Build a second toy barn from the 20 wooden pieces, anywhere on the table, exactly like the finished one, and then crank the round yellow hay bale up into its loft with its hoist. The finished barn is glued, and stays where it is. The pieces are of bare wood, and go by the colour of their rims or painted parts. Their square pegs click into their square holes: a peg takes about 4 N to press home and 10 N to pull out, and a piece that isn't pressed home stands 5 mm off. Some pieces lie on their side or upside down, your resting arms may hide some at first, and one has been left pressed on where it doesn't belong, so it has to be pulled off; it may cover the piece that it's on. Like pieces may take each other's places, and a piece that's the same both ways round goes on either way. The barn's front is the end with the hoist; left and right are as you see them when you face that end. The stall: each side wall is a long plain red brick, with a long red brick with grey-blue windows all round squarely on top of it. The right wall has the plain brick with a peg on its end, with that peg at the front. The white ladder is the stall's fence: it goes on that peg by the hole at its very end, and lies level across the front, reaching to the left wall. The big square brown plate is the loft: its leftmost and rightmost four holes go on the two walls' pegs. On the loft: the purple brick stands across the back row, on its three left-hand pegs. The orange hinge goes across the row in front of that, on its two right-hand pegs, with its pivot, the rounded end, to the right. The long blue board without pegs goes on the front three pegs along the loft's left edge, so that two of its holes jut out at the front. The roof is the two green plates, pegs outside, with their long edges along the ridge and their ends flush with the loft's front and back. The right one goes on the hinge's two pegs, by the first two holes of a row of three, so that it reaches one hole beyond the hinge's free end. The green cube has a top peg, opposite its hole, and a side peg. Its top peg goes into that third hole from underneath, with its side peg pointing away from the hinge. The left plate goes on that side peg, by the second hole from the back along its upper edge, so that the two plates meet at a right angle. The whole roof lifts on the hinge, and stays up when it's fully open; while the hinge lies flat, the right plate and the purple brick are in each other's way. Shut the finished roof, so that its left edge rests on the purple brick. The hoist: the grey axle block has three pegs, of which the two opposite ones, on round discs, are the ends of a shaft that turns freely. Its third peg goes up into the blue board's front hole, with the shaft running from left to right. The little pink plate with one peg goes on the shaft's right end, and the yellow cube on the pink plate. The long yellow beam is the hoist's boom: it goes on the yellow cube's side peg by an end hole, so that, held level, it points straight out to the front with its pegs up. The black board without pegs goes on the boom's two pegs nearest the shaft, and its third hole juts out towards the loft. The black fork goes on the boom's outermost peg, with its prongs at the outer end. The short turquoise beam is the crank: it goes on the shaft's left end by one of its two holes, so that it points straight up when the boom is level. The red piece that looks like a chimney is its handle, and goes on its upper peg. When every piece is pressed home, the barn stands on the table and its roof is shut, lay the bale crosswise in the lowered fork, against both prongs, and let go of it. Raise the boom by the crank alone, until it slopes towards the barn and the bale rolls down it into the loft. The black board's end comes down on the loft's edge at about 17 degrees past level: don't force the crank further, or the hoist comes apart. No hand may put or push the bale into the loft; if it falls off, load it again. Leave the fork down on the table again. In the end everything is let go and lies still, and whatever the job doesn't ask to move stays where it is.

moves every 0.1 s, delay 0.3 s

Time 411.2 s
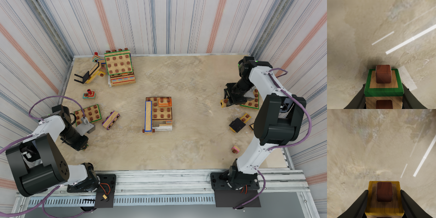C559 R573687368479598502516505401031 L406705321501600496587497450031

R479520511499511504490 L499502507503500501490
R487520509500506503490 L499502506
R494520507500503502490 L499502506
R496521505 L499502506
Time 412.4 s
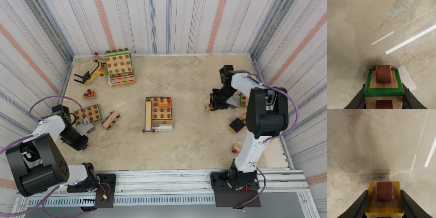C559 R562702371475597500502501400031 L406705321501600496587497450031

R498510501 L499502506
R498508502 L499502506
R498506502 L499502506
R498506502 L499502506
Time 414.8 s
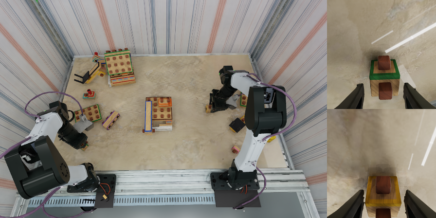C559 R562702370474597497503498400043 L406699322501600495587497450042

R506471470502493488500 L493478516499510502500
R506475459501490485500 L491479520498514502500
R508478451501489482516 L490479525497517503517
R511478448502488480516 L489478529496519503517
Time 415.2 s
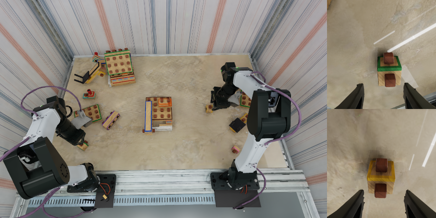C559 R562695368477597501507502400043 L405693326499600496585499447042

R513480455502489482509 L490480526496518503509
R517482456503489482500 L490481528496519503500
R520484456503489481500 L491481529495520503500
R520486456503489481500 L491482530496519503500
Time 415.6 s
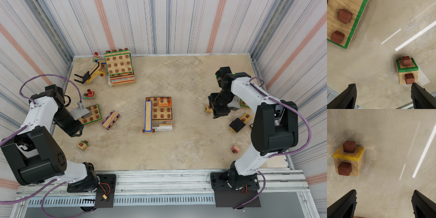C559 R560690355489599501520503402058 L401688336496600496576501435059

R522486457504489481500 L492484533496520504500
R525489458505489481500 L492486533496520504500
R526491460504490481500 L493488531495519504500
R529492462505489481500 L494492533496520504500
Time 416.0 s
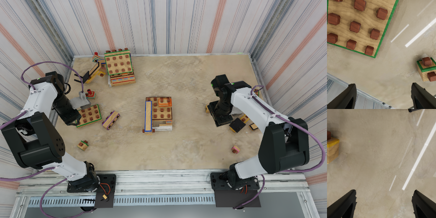C559 R561688343500600504532504405058 L398683347492600496565502424059

R531493463506488480500 L494495534495520505500
R531494466506490481500 L495497531495519504500
R533495468506489481500 L496502533495519504500
R535498471507489480500 L497505534495520505500
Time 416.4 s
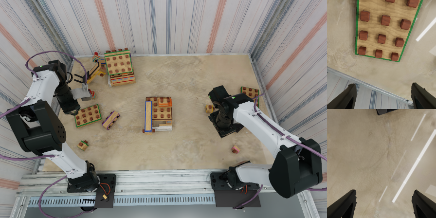C559 R564688332512599510544504410058 L396681360487599497550504414059

R534499473507490481500 L497506531495519505500
R534500476508489481500 L499509533495520505500
R529497485506493485500 L498505520496514504500
R524496491504497487500 L498502511497510502500
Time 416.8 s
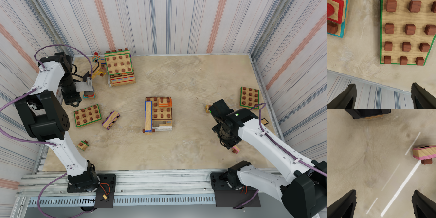C559 R570689322521596518556503417058 L396684372482598497535504406059

R519494497503499490500 L497499502497506502500
R516494498502500491500 L497497501498504501500
R515495497502500492500 L497497501498503501500
R515495497502500492500 L497498501498503501500
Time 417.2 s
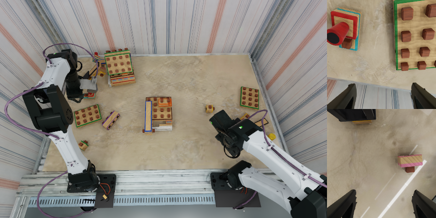C559 R573690319526594523560503420058 L396686377480598497525502403059

R513495497502500494500 L498499500
R509496498501500496500 L499501498
R505497499 L500501497
R503499500
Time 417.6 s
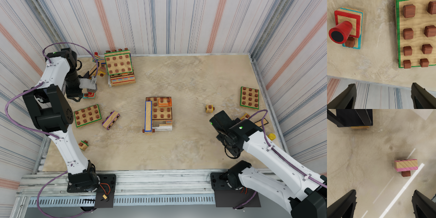C559 R575689319530592524561501421058 L395685378479598498523502403059

hold
hold
hold
hold
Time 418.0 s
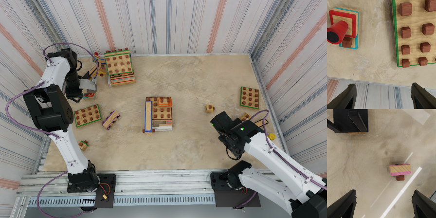C559 R577688318533591524561499421058 L395685377479598496522500402059

R500502499496498502500
R500504497492496504500
R500506496488494506500
R496508495486491508500
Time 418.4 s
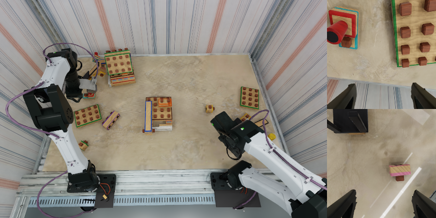C559 R577688318533591524561499421058 L395685377479598496522500402059

R495508495484490512500
R495507497483490516500
R496506499485489520500
R495502503488488524500
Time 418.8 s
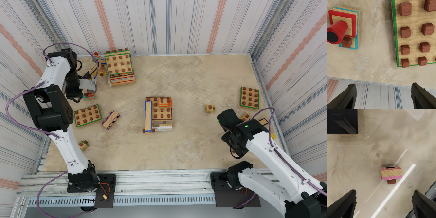C559 R580689317531594516563493422058 L395685377479598496522500402059

R493499507494489522500
R492497510499491518500
R492496511502493515500
R494495512503496513500
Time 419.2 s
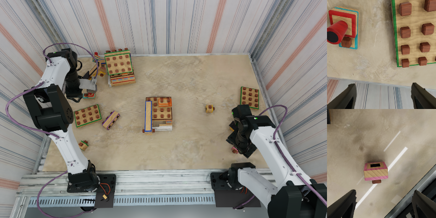C559 R585693313516599497565487425058 L395685377479598496522500402059

R497495512503499512500
R496495512503499510500
R494495512504499508500
R492495513504498507500
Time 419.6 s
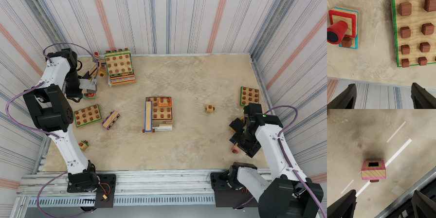C559 R586693313507600495568492427058 L395685377479598496522500402059

R492495513504499506500
R493495513504499506500
R493495512504500506500
R494496510504500505500
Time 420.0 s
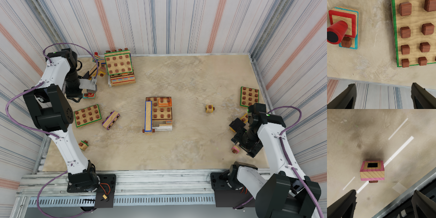C559 R586693313505600495569493428058 L395685377479598496522500402059

R495498507503500503500
R497499505
R499500504
R501500503
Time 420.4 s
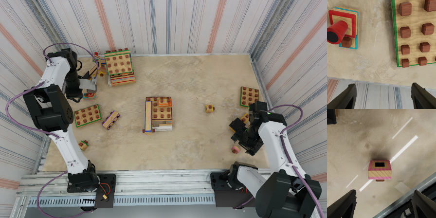C559 R585692315501600497569497428058 L395685377479598496522500402059

R501500503
R501500503
R501500502
R501500502
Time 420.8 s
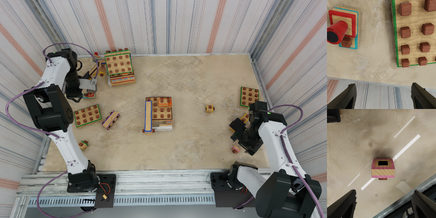C559 R584692315500600497569498428058 L395685377479598496522500402059

hold
hold
hold
hold
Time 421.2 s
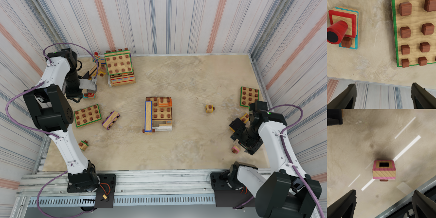C559 R584692316500600498569499428058 L395685377479598496522500402059

R501507503501500499500
R503514505503500499500
R503521504
R501526499
R500521497
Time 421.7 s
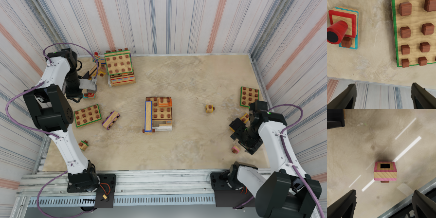C559 R585692318500600501569500428058 L395685377479598496522500402059

R500519497
R500518496499499499500
R500520493
R500516493
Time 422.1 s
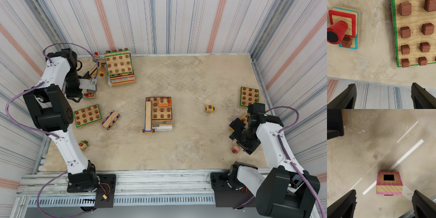C559 R585697319501600503569502428058 L395685377479598496522500402059

R500514493
R500514493
R500514491496500500500
R499515490496500500500
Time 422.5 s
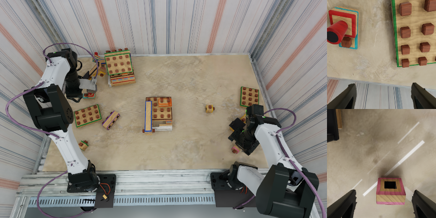C559 R585700319501600503569502428058 L395685377479598496522500402059

R499515489496500500500
R499514488496500500500
R499511490496500500500
R500509491497500500500
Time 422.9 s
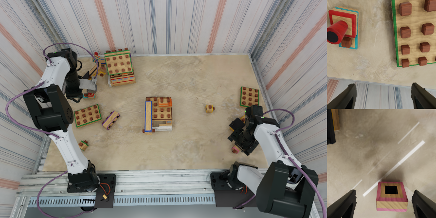C559 R585702319501600503569501428058 L395685377479598496522500402059

R500508491497500499500
R499507490497500499500
R499507490497499500500
R500506491497500499500
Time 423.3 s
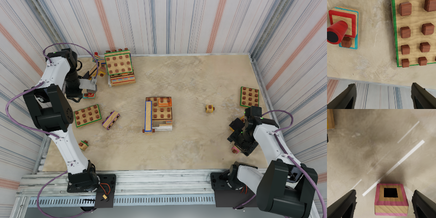C559 R585703319501600502569501428058 L395685377479598496522500402059

R501503495
R501501498
hold
hold
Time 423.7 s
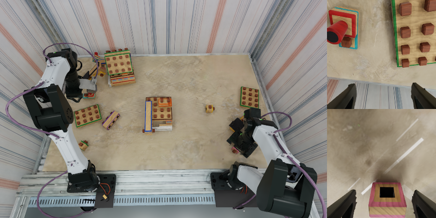C559 R584705317500600500569500428058 L395685377479598496522500402059

hold
R501500499500500500460
R501500499500500500460
R501500500500500500460
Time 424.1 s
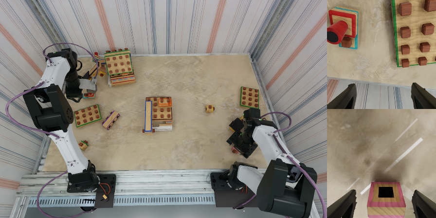C559 R585705316501600499569499428058 L395685377479598496522500402059

R500500500500500500470
R500499500500500500470
R500499500500500500470
hold
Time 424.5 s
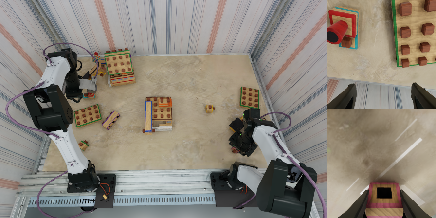C559 R585705316501600499569499428030 L395685377479598496522500402059

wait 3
R500492498
R500485496499500500490
R499481499
R498480504499499500490
R495483509499497500490
R491487512499496500490
R485489516498494500490
